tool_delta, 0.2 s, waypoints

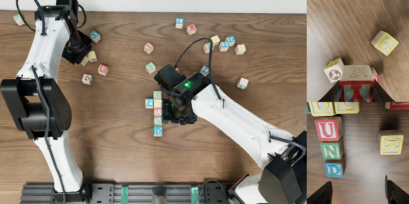R 82 685 178, -7 100 -3, 100 7 -2, 54. L -247 677 401, -7 99 12, 55 -6 83, 29. Camera 787, 2 95 32, 100 -2 0

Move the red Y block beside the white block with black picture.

R531537504494501498499 L446490478500504453484
